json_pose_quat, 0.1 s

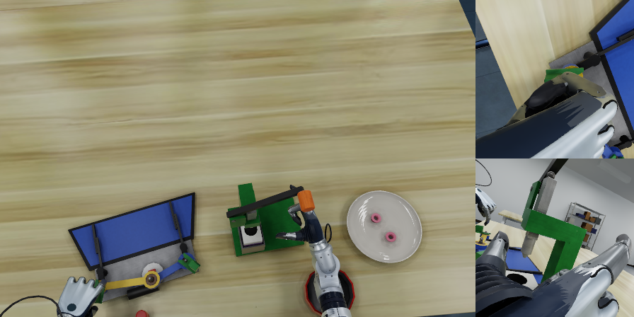R 336 -50 172, 18 94 28, 90 -27 34, 92, tips 24 40 136, 26 154 125, -1 78 86, -15 79 84, -29 84 78. L 182 378 105, 5 0 -100, 97 -23 5, 36, tips -7 75 134, -10 124 133, 4 82 83, 18 84 81, 32 88 73. Camera 71 45 1030, 43 0 -90, -5 -100 -2
{"right": {"position": [0.336, -0.050, 0.172], "rotation": [0.393, -0.386, -0.457, -0.699], "gripper": 0.092, "thumb": [0.024, 0.040, 0.136], "index": [0.026, 0.154, 0.125], "middle": [-0.001, 0.078, 0.086], "ring": [-0.015, 0.079, 0.084], "little": [-0.029, 0.084, 0.078]}, "left": {"position": [0.182, 0.378, 0.105], "rotation": [0.016, 0.783, 0.622, 0.019], "gripper": 0.036, "thumb": [-0.007, 0.075, 0.134], "index": [-0.010, 0.124, 0.133], "middle": [0.004, 0.082, 0.083], "ring": [0.018, 0.084, 0.081], "little": [0.032, 0.088, 0.073]}}

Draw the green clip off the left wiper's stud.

{"left": {"position": [0.186, 0.390, 0.106], "rotation": [0.022, 0.772, 0.635, 0.021], "gripper": 0.041, "thumb": [-0.006, 0.076, 0.134], "index": [-0.009, 0.124, 0.133]}}
